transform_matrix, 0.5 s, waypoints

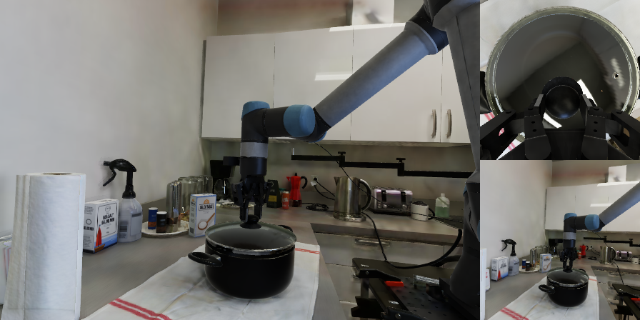R 497 -103 175, 0 0 -100, -58 -81 0, 42. Camera 401 528 320, 21 -98 0, -98 -21 4
matrix: 0.812 -0.583 0.001 0.497 -0.583 -0.812 0.000 -0.103 0.001 -0.001 -1.000 0.175; gripper: 0.042

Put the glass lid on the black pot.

matrix: 0.811 -0.584 -0.005 0.496 -0.584 -0.811 0.001 -0.103 -0.005 0.002 -1.000 0.167; gripper: 0.002
